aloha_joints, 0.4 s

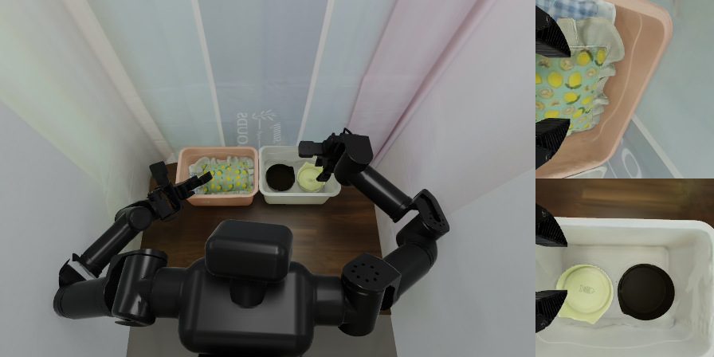R joints -54 -49 63 -103 13 44 78, 473 -217 236, 3 16 -99, 100 6 4, 46. L joints 5 56 -22 -108 94 16 14, 452 224 176, 69 -42 -60, 3 -80 60, 65. Camera -45 -26 1383, 39 0 -92, 5 -100 2
[0.088, 0.973, -0.389, -1.893, 1.638, 0.273, 0.250, 0.62, -0.943, -0.852, 1.104, -1.803, 0.228, 0.768, 1.367, 0.44]

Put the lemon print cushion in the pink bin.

[0.512, 1.263, -0.097, -2.210, 1.804, 0.077, 0.285, 0.74, -0.943, -0.852, 1.104, -1.803, 0.228, 0.768, 1.367, 0.45]
